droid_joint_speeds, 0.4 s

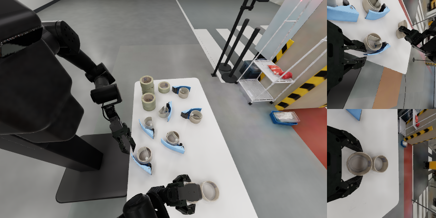R joints -20 -47 36 -92 -74 38 -33, 550 -298 21, 64 1 -77, 1 -100 -1, 82. L joints -1 32 -57 -135 20 63 3, 237 -88 45, 30 -63 -72, -90 -43 0, 19. Camera 403 -301 717, 5 60 -80, 100 -7 0

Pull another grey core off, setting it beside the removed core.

[0.00, 0.00, 0.00, 0.01, 0.00, 0.00, 0.00, 0.00, -0.04, -0.08, -0.05, 0.15, -0.04, -0.07, -0.01, 1.00]
